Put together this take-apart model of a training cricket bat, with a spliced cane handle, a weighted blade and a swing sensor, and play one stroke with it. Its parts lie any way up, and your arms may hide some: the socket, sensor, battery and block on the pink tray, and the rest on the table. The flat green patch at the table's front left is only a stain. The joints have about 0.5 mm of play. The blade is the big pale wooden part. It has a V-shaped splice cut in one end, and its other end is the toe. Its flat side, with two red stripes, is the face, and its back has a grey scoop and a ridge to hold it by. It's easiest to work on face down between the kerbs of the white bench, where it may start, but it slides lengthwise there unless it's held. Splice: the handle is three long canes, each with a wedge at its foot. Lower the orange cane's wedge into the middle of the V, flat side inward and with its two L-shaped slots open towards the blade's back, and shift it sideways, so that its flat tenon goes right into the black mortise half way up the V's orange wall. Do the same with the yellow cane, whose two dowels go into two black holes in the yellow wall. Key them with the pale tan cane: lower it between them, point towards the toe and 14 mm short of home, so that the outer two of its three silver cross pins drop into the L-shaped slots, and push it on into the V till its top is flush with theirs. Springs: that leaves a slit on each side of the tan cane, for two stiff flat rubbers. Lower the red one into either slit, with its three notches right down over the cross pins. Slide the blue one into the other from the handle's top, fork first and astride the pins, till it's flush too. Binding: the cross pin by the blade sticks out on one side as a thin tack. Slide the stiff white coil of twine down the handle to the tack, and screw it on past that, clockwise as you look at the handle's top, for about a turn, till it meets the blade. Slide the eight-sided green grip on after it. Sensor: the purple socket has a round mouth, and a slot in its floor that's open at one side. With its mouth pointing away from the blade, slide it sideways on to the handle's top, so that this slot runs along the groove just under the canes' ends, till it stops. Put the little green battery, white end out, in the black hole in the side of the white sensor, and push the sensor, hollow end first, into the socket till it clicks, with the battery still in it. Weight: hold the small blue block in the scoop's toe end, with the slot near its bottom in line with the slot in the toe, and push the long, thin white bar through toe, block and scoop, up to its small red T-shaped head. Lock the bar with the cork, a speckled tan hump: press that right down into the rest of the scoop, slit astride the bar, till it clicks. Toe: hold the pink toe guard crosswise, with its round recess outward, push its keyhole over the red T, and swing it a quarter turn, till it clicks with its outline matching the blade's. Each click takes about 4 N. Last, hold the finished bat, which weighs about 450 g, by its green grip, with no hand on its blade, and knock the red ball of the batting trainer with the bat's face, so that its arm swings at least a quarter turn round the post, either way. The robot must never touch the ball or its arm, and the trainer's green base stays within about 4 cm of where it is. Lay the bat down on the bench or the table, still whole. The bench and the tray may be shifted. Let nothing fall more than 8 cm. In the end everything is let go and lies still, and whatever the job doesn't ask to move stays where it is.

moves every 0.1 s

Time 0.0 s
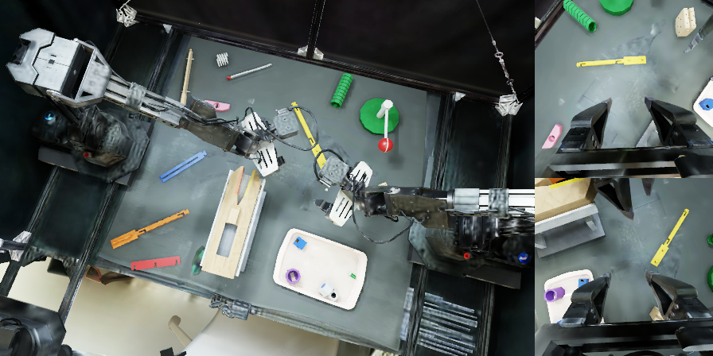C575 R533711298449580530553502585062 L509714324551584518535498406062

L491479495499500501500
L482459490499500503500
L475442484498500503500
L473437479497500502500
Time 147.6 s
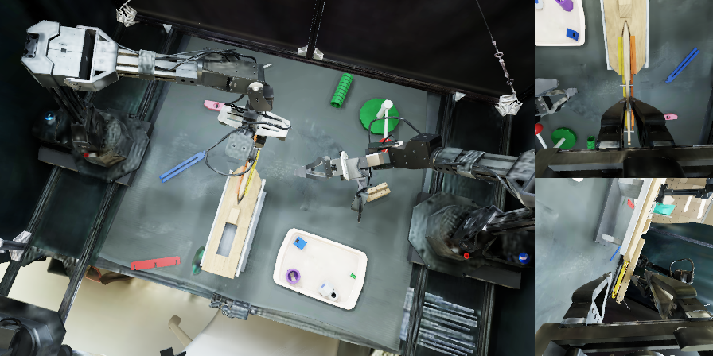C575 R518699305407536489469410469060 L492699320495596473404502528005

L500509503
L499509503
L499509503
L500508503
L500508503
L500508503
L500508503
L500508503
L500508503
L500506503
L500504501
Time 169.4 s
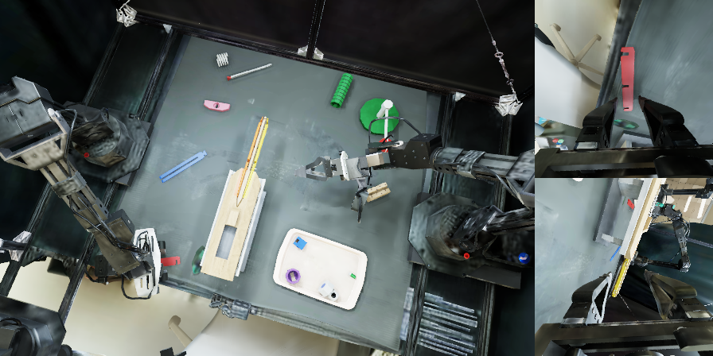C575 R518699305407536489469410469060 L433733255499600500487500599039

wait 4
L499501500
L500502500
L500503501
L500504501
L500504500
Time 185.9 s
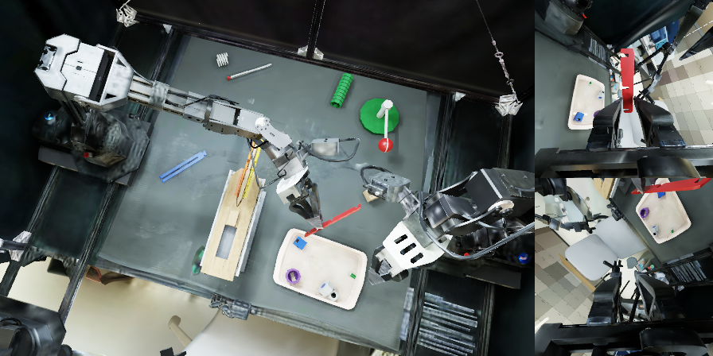C575 R544647246459581458574556537021 L528672270557531423477417450020

R501503502515484504500 L501505500
R500503503515484503500 L501505500
R500502503515484503500 L501505500
R499501503515483503500 L501505500
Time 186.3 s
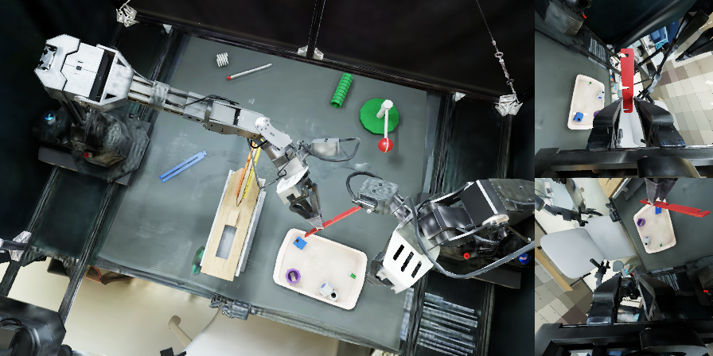C575 R544649247464587465561550561021 L528672270557531423478416450020

R499501503515483503500 L501505500
R499501504514484503500 L501505500
R498501505514484503500 L501504500
R497501506515484502500 L500503500
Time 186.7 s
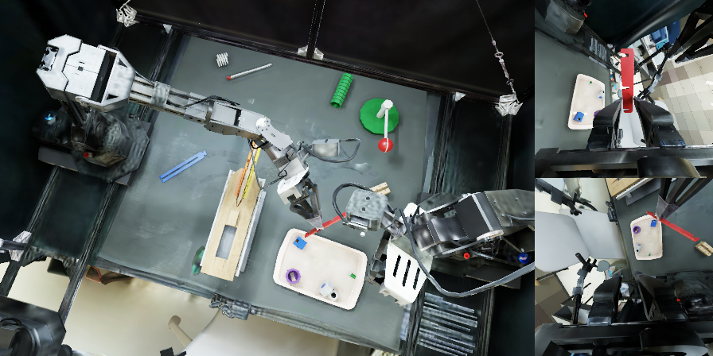C575 R543650248468591474544539581021 L528673270556531424478416450020

R496501507515484501500
R495501507515483501500
R495501508515484501500
R495500508515484501500
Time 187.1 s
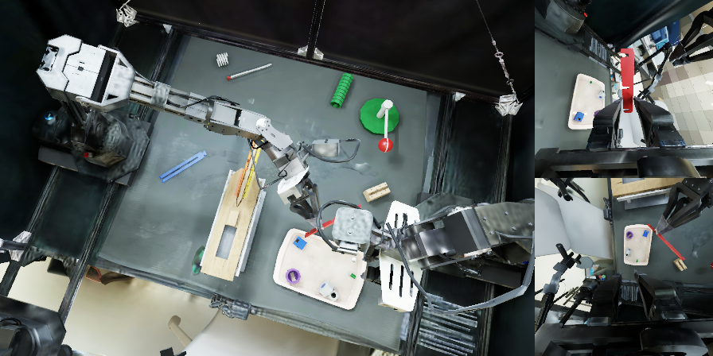C575 R541651250471595484524523594021 L528673270556531424478416450020

R495499508515484500500
R494498508515484500500
R494498508514484499500
R493498508514484499500
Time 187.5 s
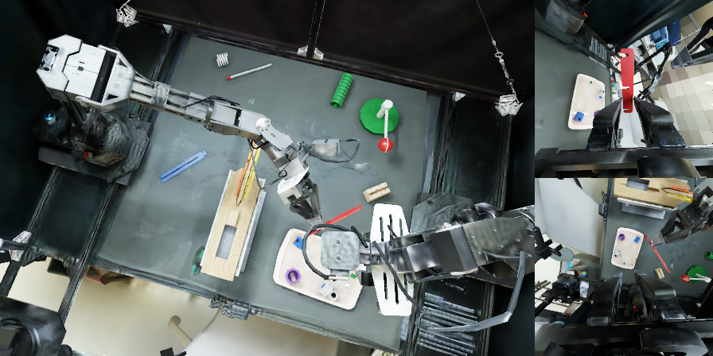C575 R538652252475597496502505600021 L529673270556531424478416450020

R494497508515484499500
R494496506515484499500
R494496506514484499500
R493495507514485498500
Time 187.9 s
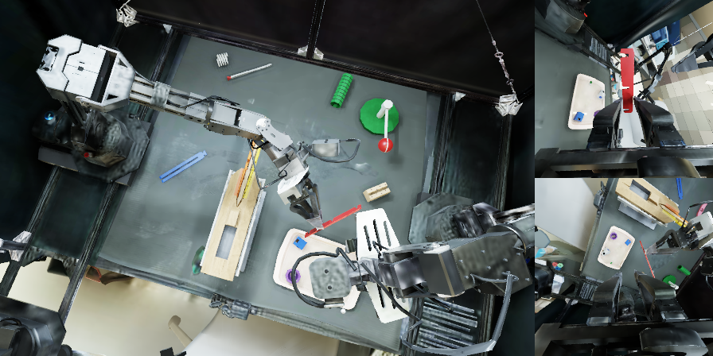C575 R535652254477597508479487597021 L529673270556531424478416450020

R493494507514485498500
R493493506515485498500
R493492505515485498500
R493491504514485497500
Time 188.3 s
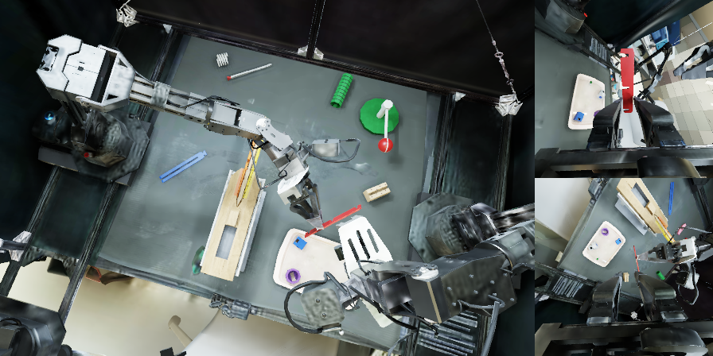C575 R532651255478596520458472586021 L529673270556531424478416450020

R493491504514485497500
R494492505514486496500
R494492505514487496500
R501503516510496493500
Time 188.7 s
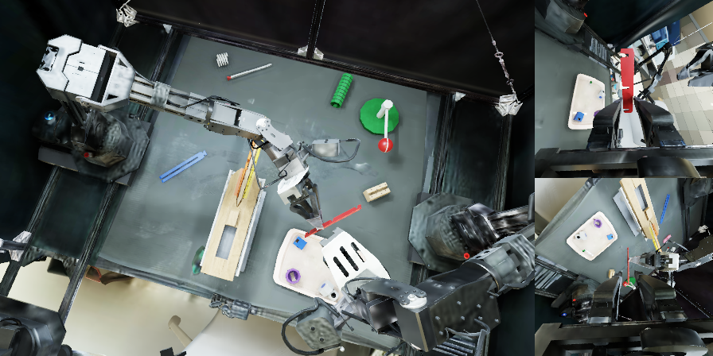C575 R529650256480593532440463571021 L529673270556531424478416450020

R506512526505504490500
R508513528503507491500
R511514528502508491500
R512513524501508492500
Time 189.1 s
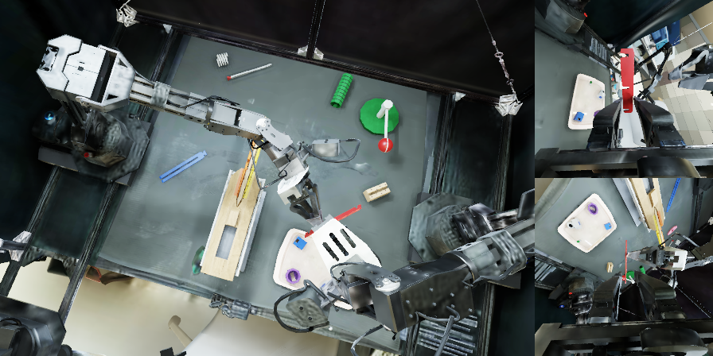C575 R530655263492593536440467573021 L529673270556531424478416450020

R510510518501506494500
R509509517501506495500
R509509515500505495500
R509508514500505496500
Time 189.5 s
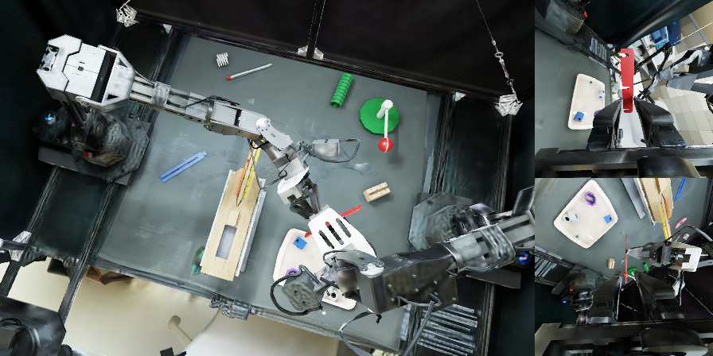C575 R532659267500593536441471575021 L529673270556531424478416450020

R507506512500504498500
R506507510
R506505509
R505505509
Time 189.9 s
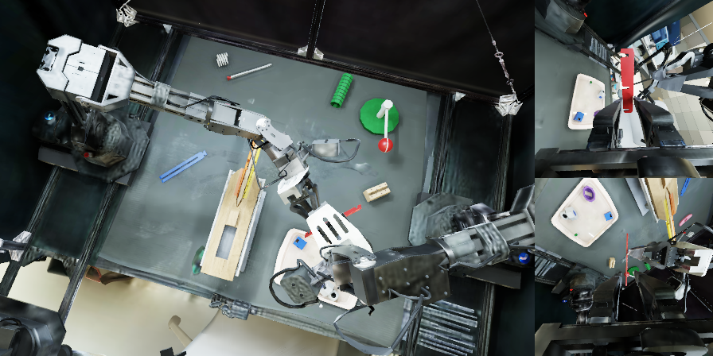C575 R532662268501593536441472576021 L529673270556531424478416450020

R506505509
R506504509
R506500508
R506497508
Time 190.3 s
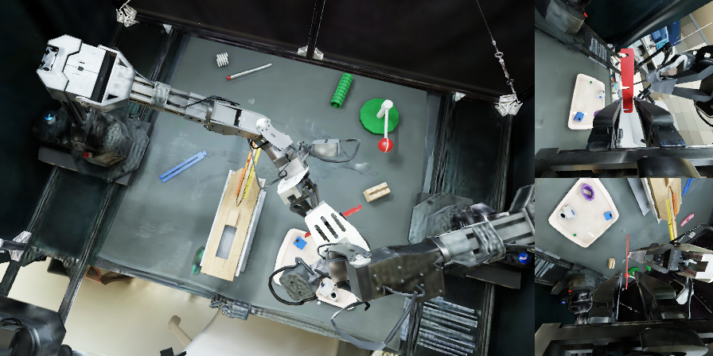C575 R532664269502593536441472576021 L529673270556531424478416450020

R506495506
R506495506
R506495506
R506495506
R506495506
R505497505
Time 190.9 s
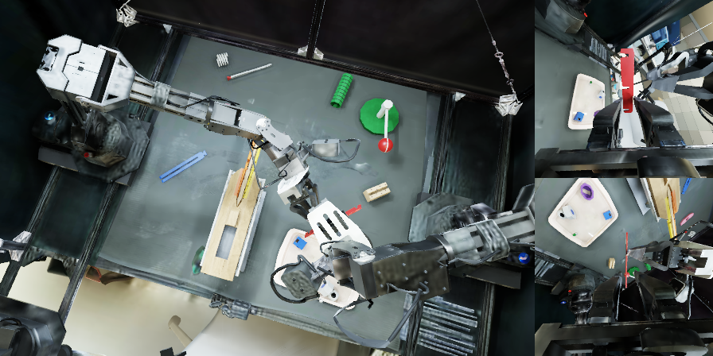C575 R533663270501593536442472576021 L529673270556531424478416450020

R503498504
R502499502
R501500502
R501500501
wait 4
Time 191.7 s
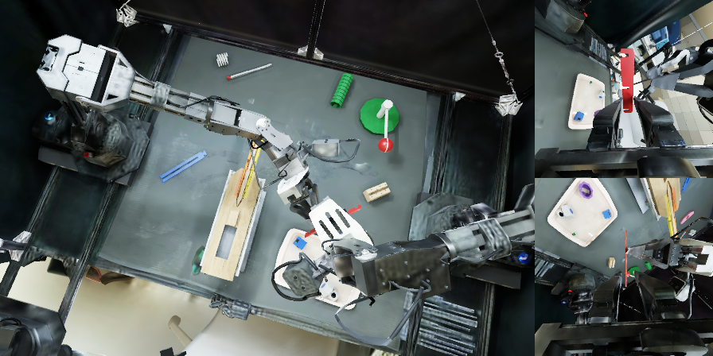C575 R534663270501593536442472576021 L528673270556531424478416450020

hold
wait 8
R501505502501500501500
R503510503503501502500
R502513504503501502500
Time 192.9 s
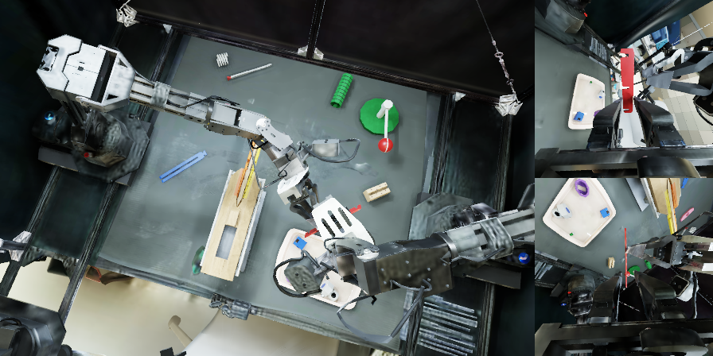C575 R535665272501593538444469577021 L528673270556531423478416450020

R501512503
R500509502
R500508501
R500508502
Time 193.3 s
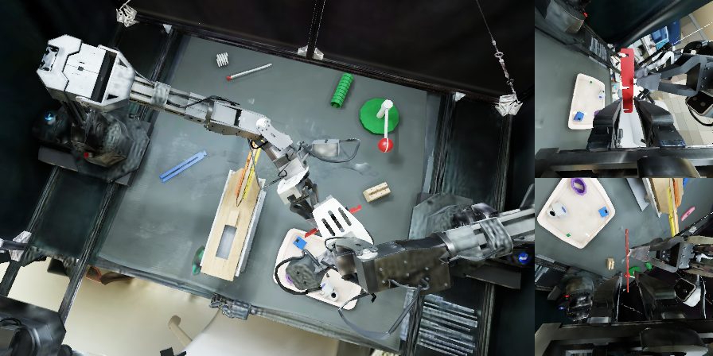C575 R535668272500592539444468576021 L528674270556531423478416450020

R499506502
R499505502
R499504502
R499504502
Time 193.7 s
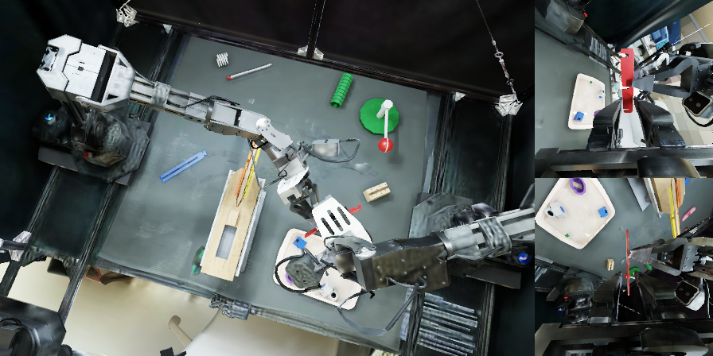C575 R535670273500592539444468576021 L528674270556531423478416450020

R499504502
R499503501
hold
hold
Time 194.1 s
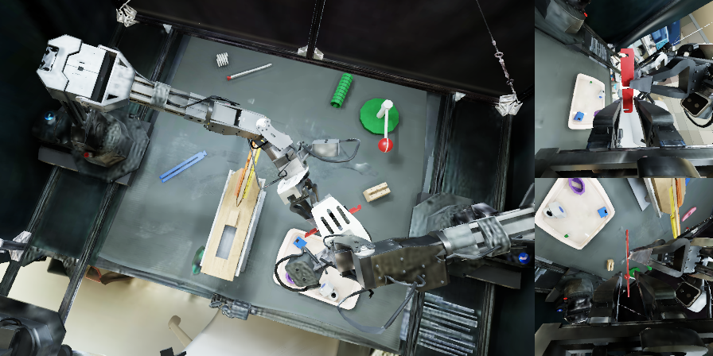C575 R535670274500592539444468576021 L528674270556531423478416450020

hold
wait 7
R500501500500500500478
R500500500500500500478
R500501500500500500491
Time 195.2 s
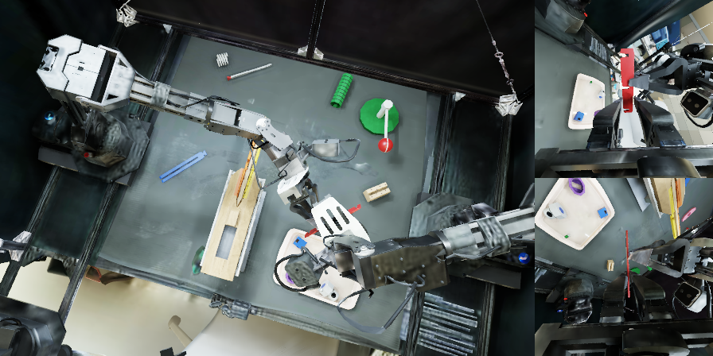C575 R535671273500592539444468577002 L528674270556531423478416450020

hold
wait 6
L500499500500500500504
hold
hold
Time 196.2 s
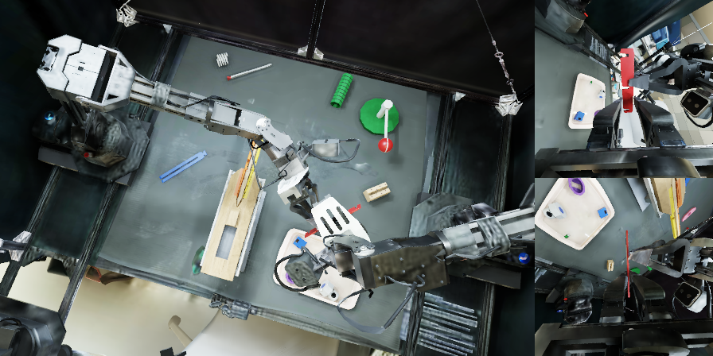C575 R535671274500592539444468576002 L528674270556531424479416450020

hold
hold
L500499500500500500514
L500499500500500499507
hold
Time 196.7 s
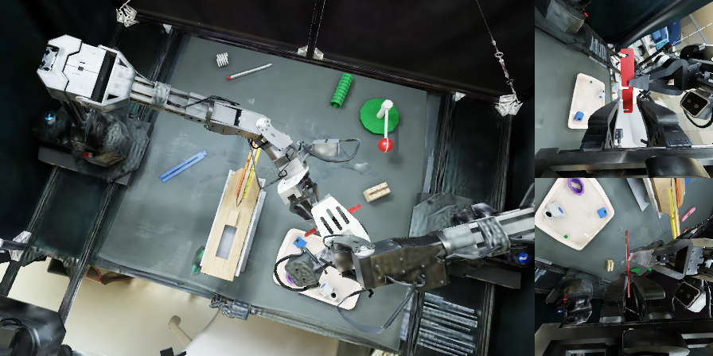C575 R534671274500592539444468576002 L529673270556531424479416450029

hold
hold
hold
hold
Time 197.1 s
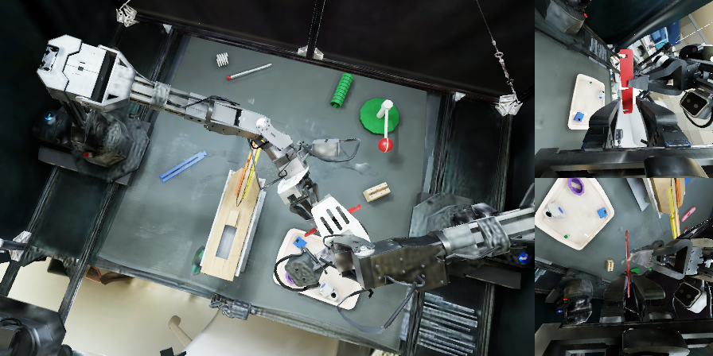C575 R534671274500592539444467576002 L529673270556531423478416450028

L500502500500500500507
L500502500500500501507
hold
hold
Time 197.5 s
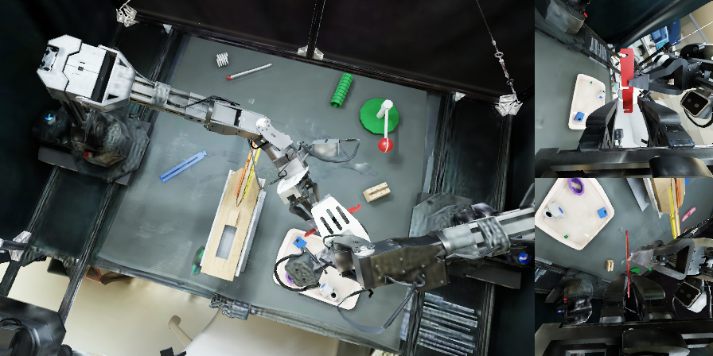C575 R534671274500592539444468576002 L528674270556531423478416450034

hold
hold
L499498502
L497497505
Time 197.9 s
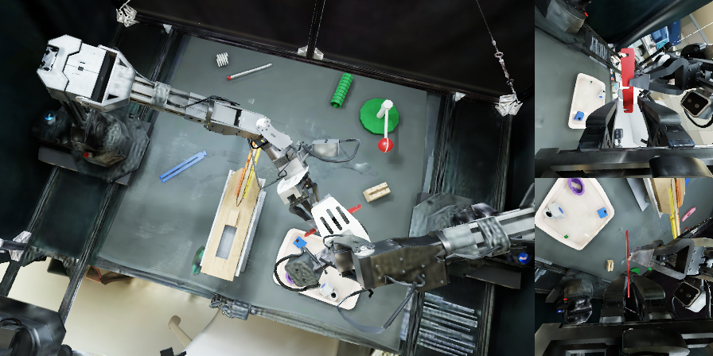C575 R534671274500592539444468576002 L528674270556532423479416450034

L493496510
L489492514
L490489516
L493490511
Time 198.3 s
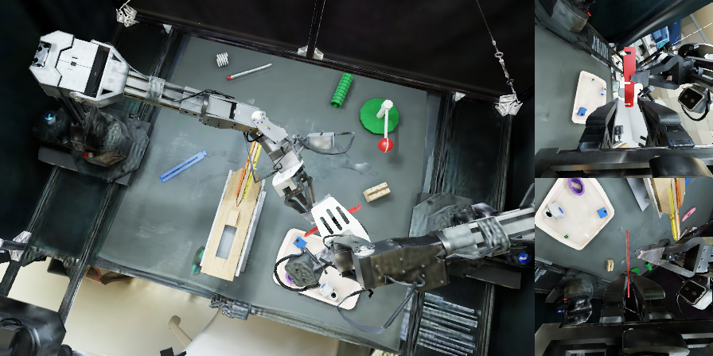C575 R535671274500592539444468576002 L526673274556532424480416450034

L494493508
L493493507
L493492508
L493491508
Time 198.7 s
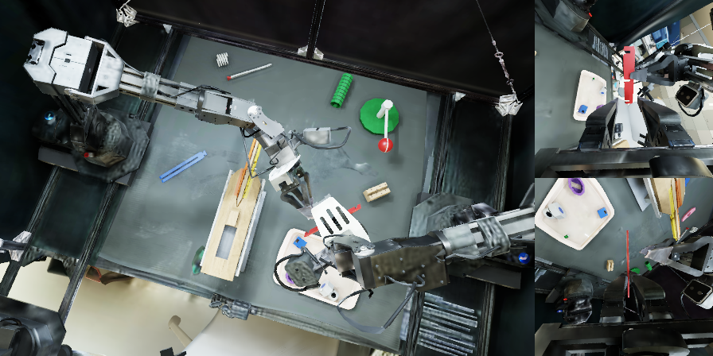C575 R535671274500592539444468576002 L524672276556532423480416450034

L494492508
L494493509
L496494507
L497494504
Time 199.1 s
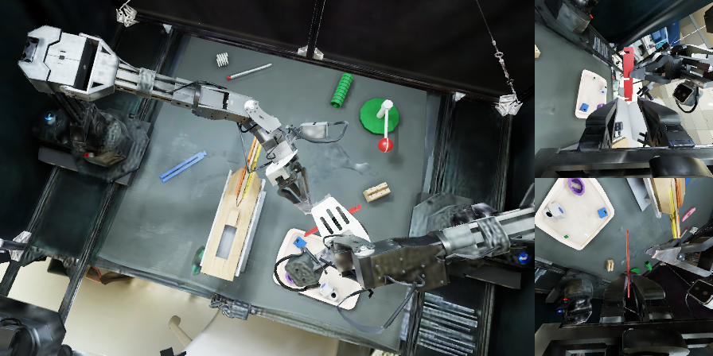C575 R535671274500592539444468576002 L523671278556532423480416450034

L498495502
L498495502
L498495502
L498495502
L499496502
L499495502
L499495502
L499495502
L499495502
L499495502
L499497502
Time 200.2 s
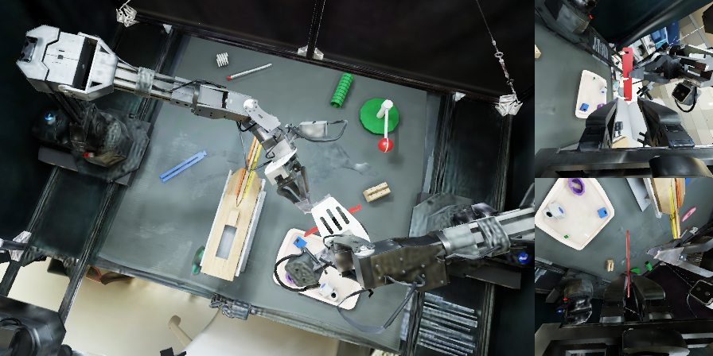C575 R535671274500592539444468576002 L522671278556532423480416450034

L499498501
L499498501
L499498501
hold
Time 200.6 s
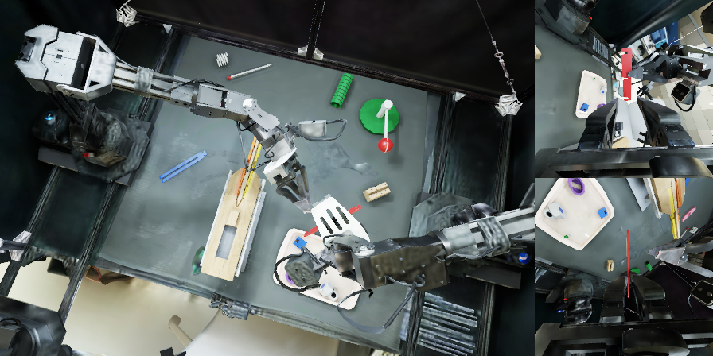C575 R535671274500592539444468576002 L522671278556531424479416450034

hold
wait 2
R494498509497496500499 L489500509497498500509
R488496518494492500499 L477499519495497501509
R482493525492491501499 L470498525493496502505
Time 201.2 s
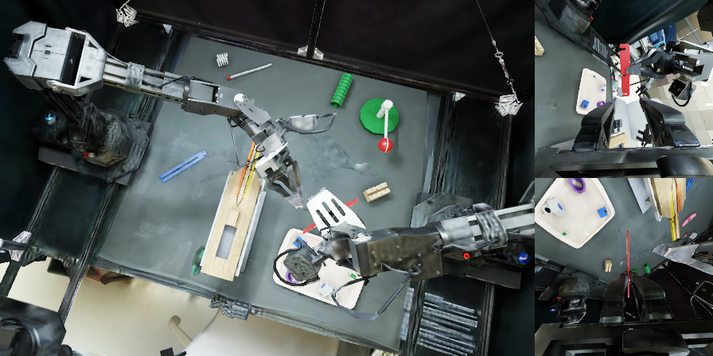C575 R533671277499594535439472574002 L517670283558529424480414453042

R485492518494494502499 L479498519494496502500
R484496516494493502499 L479503517494497502508
R482499517492491501499 L475508519494497503508
R480500521491490501499 L470510523493496503500
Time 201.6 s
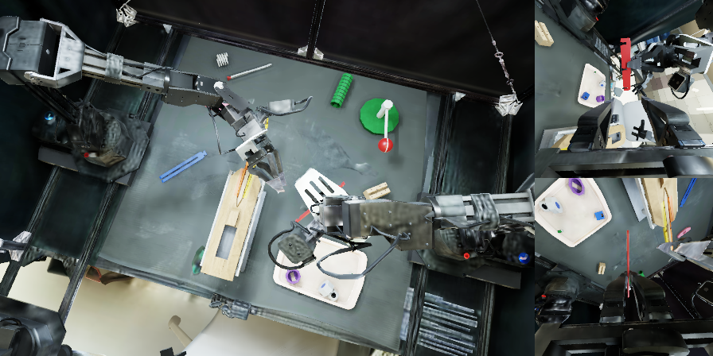C575 R528670284495596526432478570002 L508670290561525424484411458049

R485499518494494502499 L479508518495497503500
R484501516494494502499 L479511517494497503508
R481502517492491502499 L475515518494497503508
R479503522491490502499 L471517522493496503505
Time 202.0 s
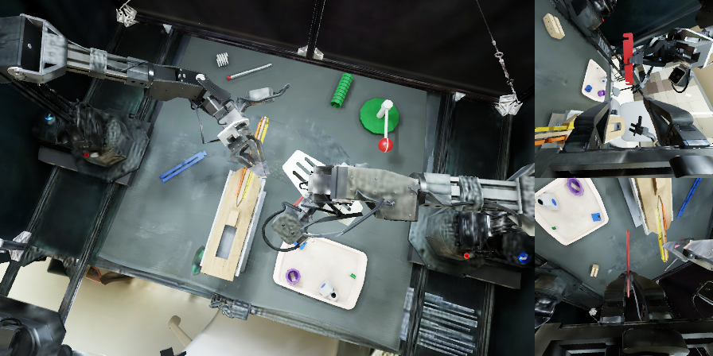C575 R523671291493598517425483564002 L500673297564521426487408463057

R485502518493494501499 L480513517494497503500
R485503517494493502499 L480516516494497503505
R482505517493491502499 L476520517494497503505
R480507521491490502499 L472523521493497504500
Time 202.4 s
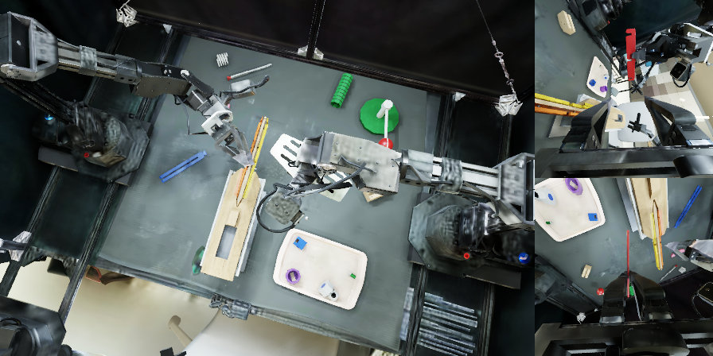C575 R518674298491599508419488557002 L491678304566517427490406469061

R485505518493494501499 L481517516494498503500
R485506518493494501499 L481519515494498503500
R482508518492491502499 L477523515494498503500
R480510521491490502499 L474528520493496504500
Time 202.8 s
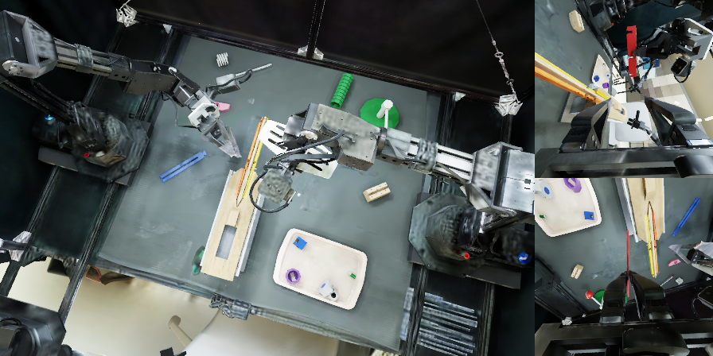C575 R512678305491600498414493550002 L484683311569514429492404473061

R486506517494493502499 L482523515494497504500
R485508517493493502499 L482523512494498504500
R481512519491490502499 L480527511494499505500
R480515523491490501499 L479528513493499505500
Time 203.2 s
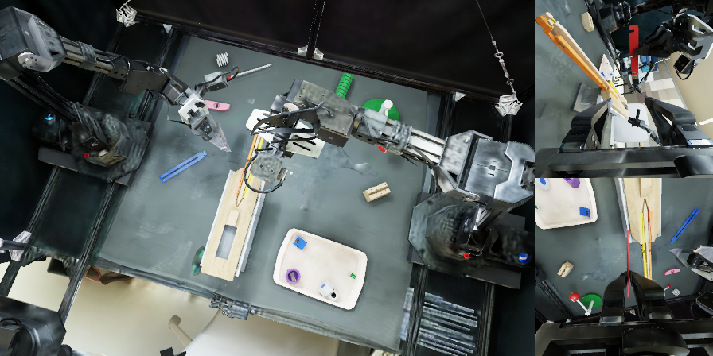C575 R507683312492599488409497541002 L477689316571512431494403478061

R481515525491491501499 L483524511494499504500
R482515521492491502499 L486520506495499504500
R487510514494493502499 L490516502496500504500
R490506510495494502499 L490516502495500503500
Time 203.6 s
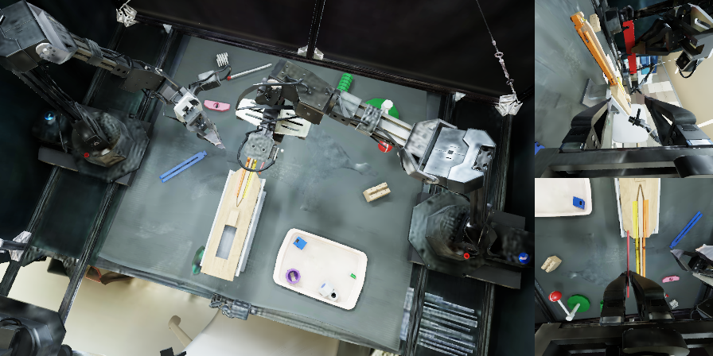C575 R502690320494597478405501532002 L473694320573510432496402481061

R490504508496495502499 L489518504495500503500
R493501505497497502499 L491515502495500504500
R493501504498497502499 L494510499496500503500
R493501504498497502499 L496507496497501503500
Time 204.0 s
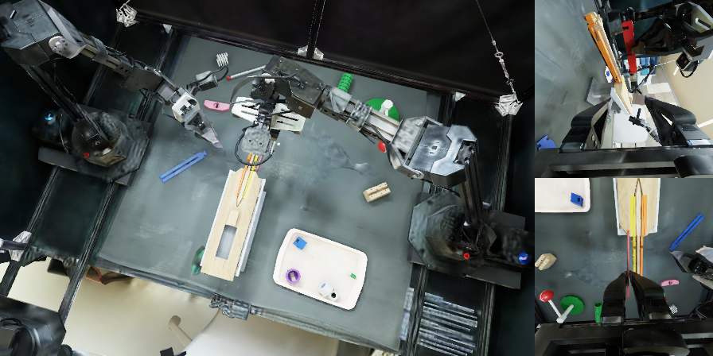C575 R500693322494597476404502529002 L472696322573509433496402482061

R493500503498497502499 L496506496497501503500
R494499502499498502499 L497506497497501503500
R494499502499498502499 L497506497497501503500
R494498501500498503499 L497506497497501503500
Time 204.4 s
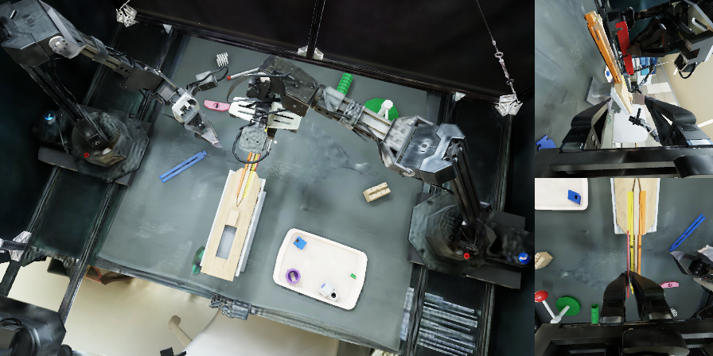C575 R499696323495596474404502527002 L472696322573509433496402482061

R494498500 L497506497497501503500
R494499500 L497506497497501503500
R494499500 L497506497497501503500
R495496500 L497506497497501503500
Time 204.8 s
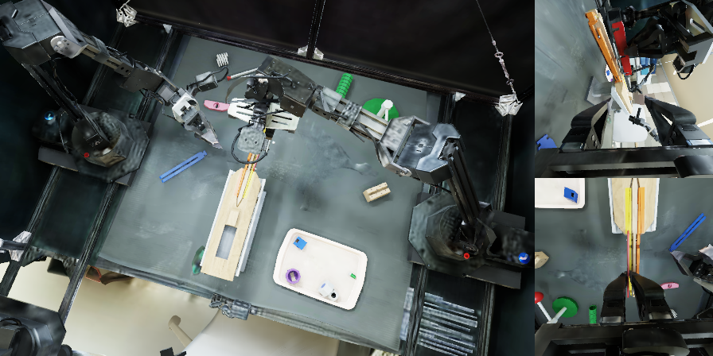C575 R497698324495596474404502527002 L472697321573510432497402483061

R496494499 L498504498498501502500
R497493499 L498503498
R497493499 L498503498
R497493499 L498503498
R497493499 L498503498
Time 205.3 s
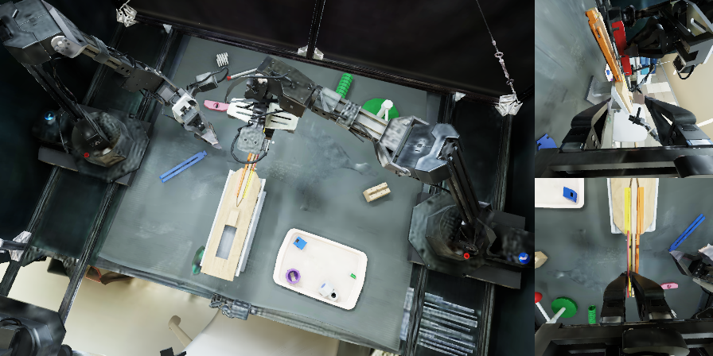C575 R497698324494596474404501527002 L472697321573510432497402483061

R498494499 L498503498
R498494499 L498503498
R499495499 L498503498
R499496499 L498503498
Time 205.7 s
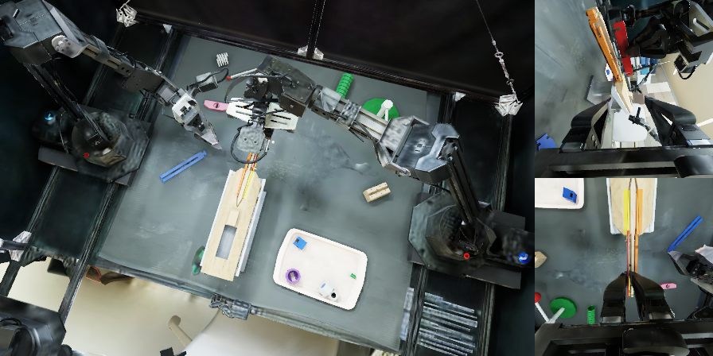C575 R497697324493596474404500526002 L471697321573510432498401484061

R500496499 L498503498
R500496499 L499502499
R500496499
R500496499
R500496499
R500496499
R500496499
R500496499
R500496499
R500496499
R499496499
R499496499
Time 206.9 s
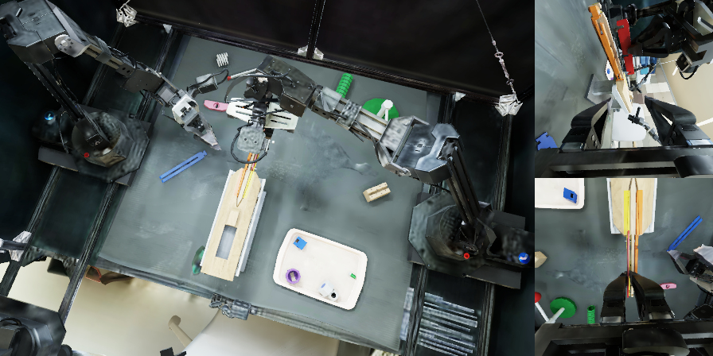C575 R497697324493596474404500526002 L471698321572510432498401484061

R499497499
R500497500
R500497500
R500500502500499500499
R500502504500499499499
R501504505
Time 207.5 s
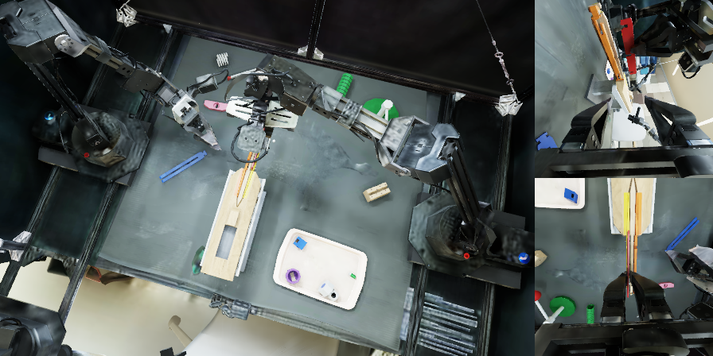C575 R496695324493596474403499525002 L471698321572510432498401484061

R501508505499499498499
R501510504
R502509504
R502509503
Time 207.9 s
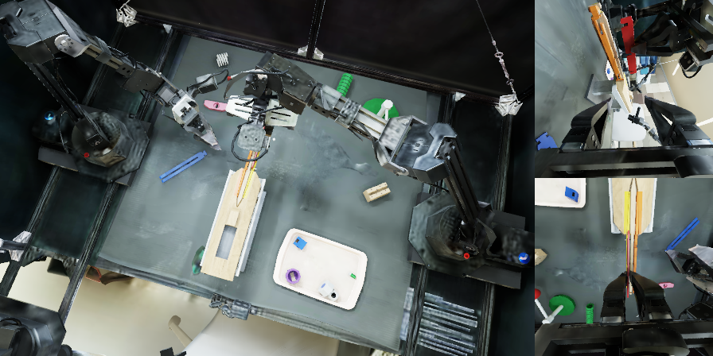C575 R497695324493596474403500524002 L471698321572510432498401484061

R501509502
R501509502
R501509502
R501509502
R501509502
R501507502
R501505502
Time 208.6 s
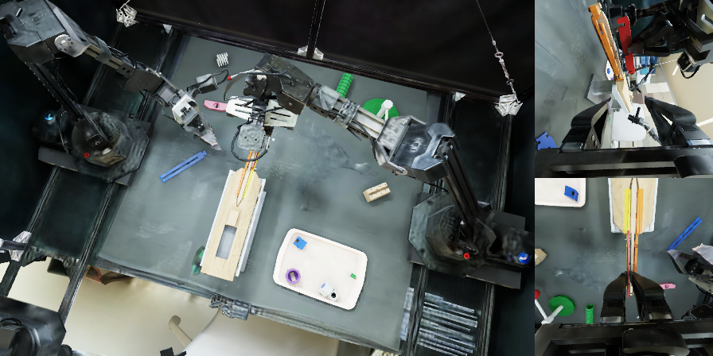C575 R497697325494596474403501524002 L471698321572510432498401484061

R501502501
R500502501
R500502501
hold
hold
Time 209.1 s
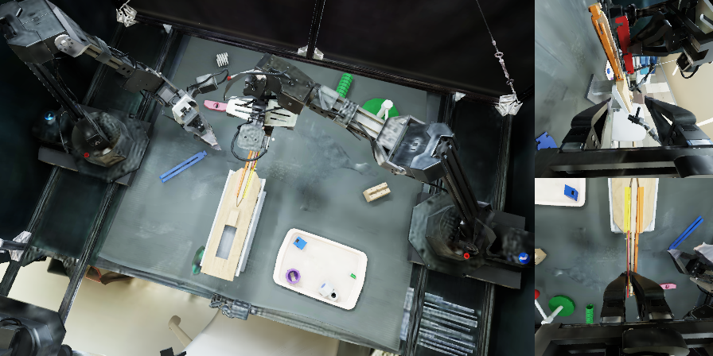C575 R497697325495596473403501524002 L471698321572510432498401484061

hold
R500501501
R500502501
R499504501
R499505500
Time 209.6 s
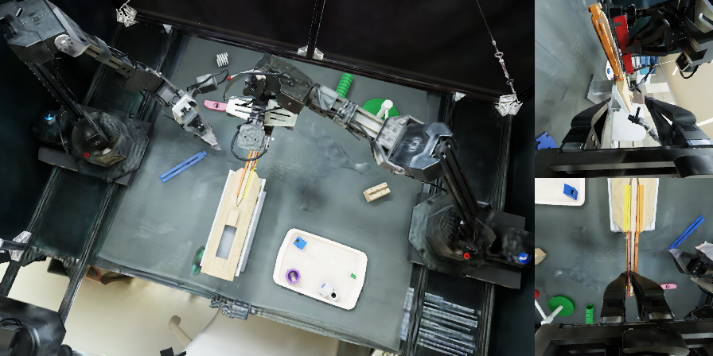C575 R497698325495596473403501524002 L471698321572510432498401484061

R500504500
hold
R501502500
R501502500
hold
R501502499
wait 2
R500502499
R500502499
R500503499
R499504499
R500504499
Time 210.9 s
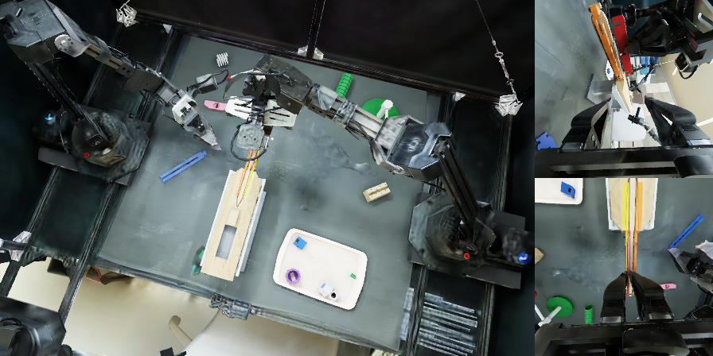C575 R496699326494596474403501525002 L471698321572510432498401484061

R500503499
R500502499
R500502499
R500502499
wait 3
R500501498
hold
hold
R500502499
R499503499
R498504499500499500499
